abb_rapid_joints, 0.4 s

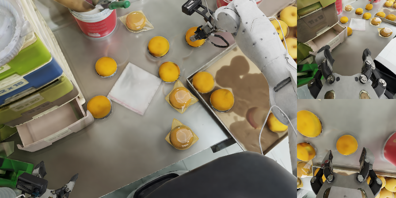R joints -22 -53 37 -42 -33 -20 59, 610 -386 68, 39 15 -91, 35 -94 0, 89. L joints 125 -55 -111 -127 52 -36 -19, 329 247 178, 68 -62 -40, -67 -74 -1, 91. Camera 197 23 1001, 26 -12 -96, -42 -91 0
T_ROB_R: MoveAbsJ [-22.2,-53.0,37.3,-42.3,-32.8,-20.1,58.9], vmax, fine, tool0;
T_ROB_R: g_MoveTo 89.3;
T_ROB_L: MoveAbsJ [125.1,-55.1,-110.7,-126.8,52.5,-36.5,-19.4], vmax, fine, tool0;
T_ROB_L: g_MoveTo 90.8;

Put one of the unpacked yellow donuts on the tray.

T_ROB_R: MoveAbsJ [-21.4,-55.2,36.7,-38.1,-33.9,-21.3,56.8], vmax, fine, tool0;
T_ROB_R: g_MoveTo 90.1;
T_ROB_L: g_MoveTo 91.0;
